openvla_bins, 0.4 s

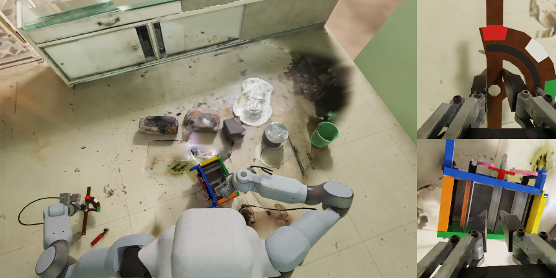R 66 249 1248, -28 24 93, -61 -80 2, 19. L -734 399 1379, -4 16 99, 100 -8 6, 20. Camera 1509, 2 -41 -91

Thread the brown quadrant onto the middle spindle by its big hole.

128 128 128 128 128 128 49 138 127 129 131 132 125 13
